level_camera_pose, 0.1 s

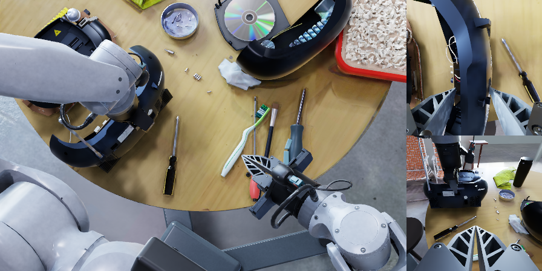R 78 869 149, -63 50 59, 68 0 73, 0. L -159 964 254, -3 100 5, 79 5 -61, 45. Camera 1080, 0 98 22, 100 0 0
R520717287437550559568500573000 L460741314497600505579505439045

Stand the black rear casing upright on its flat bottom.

L465744310486598511576518438000
